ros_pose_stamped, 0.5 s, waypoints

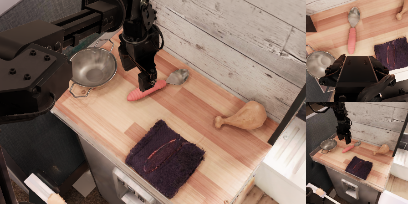R 307 96 93, -1 -4 -100, -26 -96 4, 45. Camera 42 -173 619, 39 35 -85, 66 -75 0
pose: {position: {x: 0.3072, y: 0.0959, z: 0.0932}, orientation: {x: 0.991, y: -0.131, z: -0.003, w: 0.022}}
gripper: {position: 0.0452}

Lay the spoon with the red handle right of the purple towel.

pose: {position: {x: 0.3335, y: 0.0995, z: 0.0609}, orientation: {x: 0.985, y: -0.170, z: -0.001, w: 0.007}}
gripper: {position: 0.0438}
